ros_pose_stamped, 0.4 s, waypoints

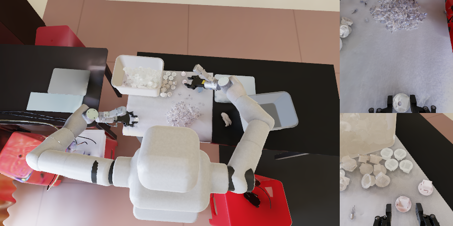R 568 -92 33, 34 74 -58, 91 -42 0, 39. L 313 216 16, 14 -81 -57, -98 -17 0, 28. Camera -20 12 1219, 30 0 -95, 5 -100 2
right_pose: {position: {x: 0.5678, y: -0.0916, z: 0.0330}, orientation: {x: -0.748, y: -0.481, z: -0.386, w: 0.246}}
right_gripper: {position: 0.0391}
left_pose: {position: {x: 0.3132, y: 0.2157, z: 0.0161}, orientation: {x: 0.679, y: -0.571, z: 0.355, w: 0.296}}
left_gripper: {position: 0.0279}

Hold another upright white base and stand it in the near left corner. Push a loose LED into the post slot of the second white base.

right_pose: {position: {x: 0.5750, y: -0.0772, z: 0.0108}, orientation: {x: -0.746, y: -0.480, z: -0.390, w: 0.247}}
right_gripper: {position: 0.0396}
left_pose: {position: {x: 0.3132, y: 0.2156, z: 0.0162}, orientation: {x: 0.679, y: -0.571, z: 0.355, w: 0.295}}
left_gripper: {position: 0.0117}
